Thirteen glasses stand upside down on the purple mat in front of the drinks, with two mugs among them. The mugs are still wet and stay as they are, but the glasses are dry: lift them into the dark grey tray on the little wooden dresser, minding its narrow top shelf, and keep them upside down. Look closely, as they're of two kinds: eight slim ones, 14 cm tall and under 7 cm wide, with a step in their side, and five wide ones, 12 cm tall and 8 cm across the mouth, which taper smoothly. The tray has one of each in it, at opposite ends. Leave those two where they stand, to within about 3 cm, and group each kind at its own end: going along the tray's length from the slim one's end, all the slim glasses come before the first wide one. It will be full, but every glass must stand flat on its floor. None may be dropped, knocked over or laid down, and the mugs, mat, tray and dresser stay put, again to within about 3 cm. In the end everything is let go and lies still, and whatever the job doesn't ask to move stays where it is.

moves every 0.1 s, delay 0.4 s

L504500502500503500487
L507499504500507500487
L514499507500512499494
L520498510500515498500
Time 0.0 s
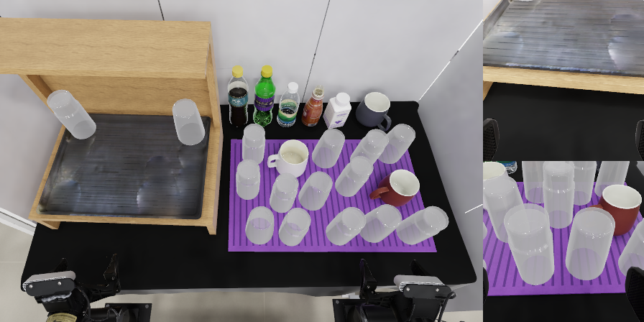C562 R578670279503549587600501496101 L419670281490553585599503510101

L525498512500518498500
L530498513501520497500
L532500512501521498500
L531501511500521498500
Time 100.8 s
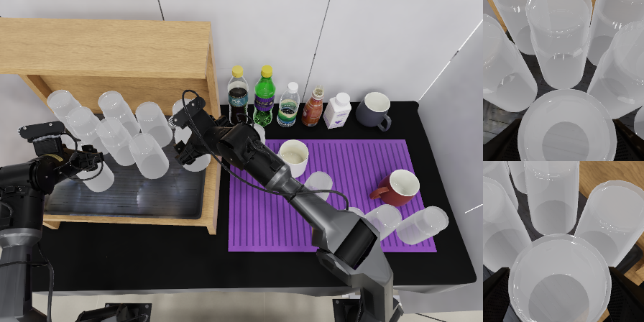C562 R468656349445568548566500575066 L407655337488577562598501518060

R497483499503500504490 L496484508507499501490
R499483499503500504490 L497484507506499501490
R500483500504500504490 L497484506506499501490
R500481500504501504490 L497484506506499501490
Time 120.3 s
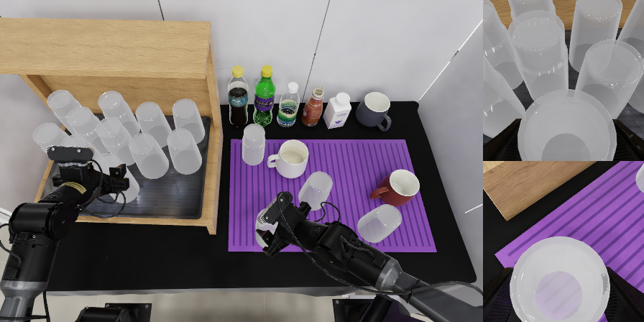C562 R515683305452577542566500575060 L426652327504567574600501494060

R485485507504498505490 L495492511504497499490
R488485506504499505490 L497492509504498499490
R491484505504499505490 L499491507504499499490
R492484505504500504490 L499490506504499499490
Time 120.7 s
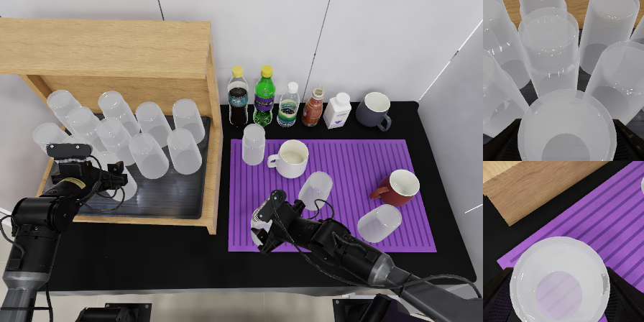C562 R512683306452578541565500576060 L424654330501568573600501497060

R493484505504500504490 L500490506504499499490
R493484504504500505490 L500490505504499499490
R494485504504500504490 L500490505504499499490
R495487504504500504490 L500491504504499499490
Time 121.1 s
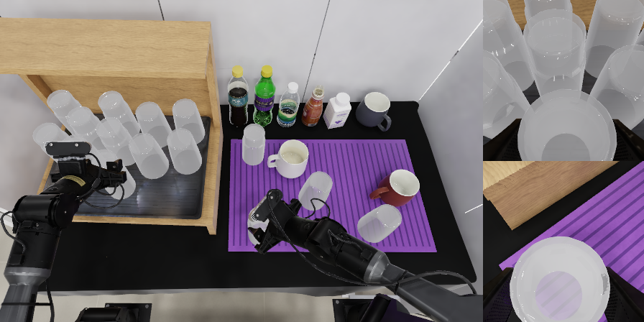C562 R511683307451577540564500577060 L423654331500568574600501499060

R497489503503500503490 L500495503
R499493502 L500498501
R500495500
R501497500
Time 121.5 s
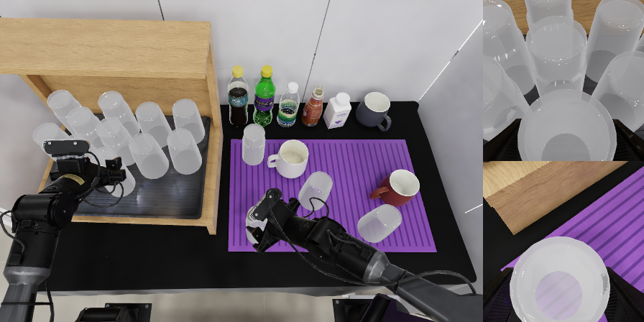C562 R509682307450576541564500577060 L423653332500566575600501499060

hold
hold
hold
hold
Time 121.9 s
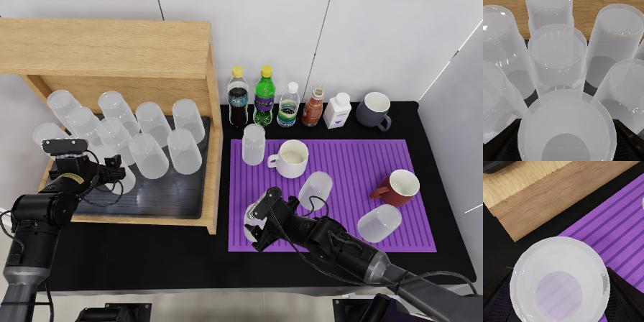C562 R509680308448574543564500577060 L423652333500565576600500500060

hold
R497506501 L499504502
R495510501 L499507504
R495513501 L499510505
R495517500 L499512505
R496519500 L498513504
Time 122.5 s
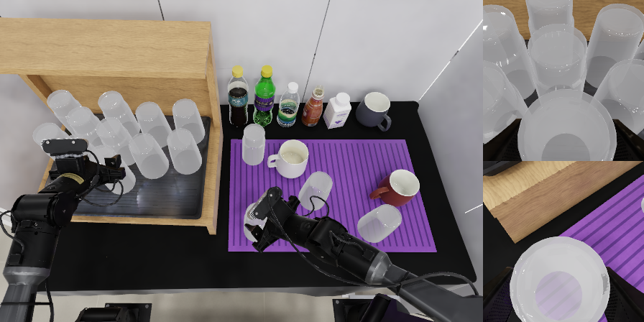C562 R509679308448574543564500577060 L423652333500565576600500500060

R497518500 L499513503
R498518500 L500513502
R499518499 L500512502
R500515498 L500510501
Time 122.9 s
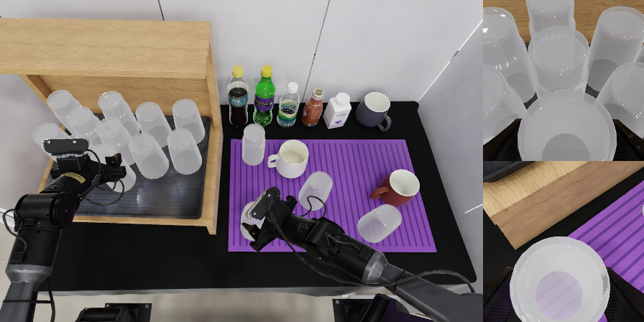C562 R507680309447572544564500577060 L422653334500564577600500501060

R500513498 L501508501
R500510499 L501506500
R500510499 L501506500
R501510498 L500506500
